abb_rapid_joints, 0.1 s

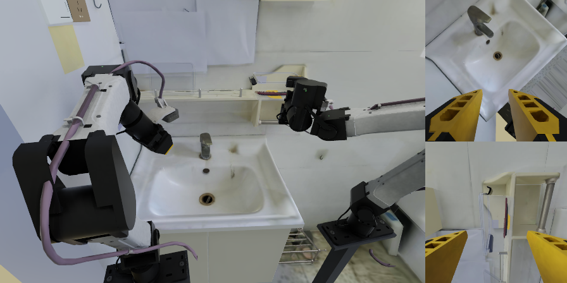R joints 50 66 45 22 72 89, 308 -190 336, 93 -38 0, 0 0 -100, 93. L joints 0 66 74 -79 23 47, 224 246 251, 32 -39 -87, -78 -63 0, 40. Camera -280 197 577, 82 -17 -54, -20 -98 0
T_ROB_R: MoveAbsJ [49.6,66.4,44.6,21.9,72.0,89.4], vmax, fine, tool0;
T_ROB_R: g_MoveTo 93.2;
T_ROB_L: MoveAbsJ [-0.1,66.1,74.4,-78.6,23.1,47.4], vmax, fine, tool0;
T_ROB_L: g_MoveTo 40.1;

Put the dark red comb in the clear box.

Stop;
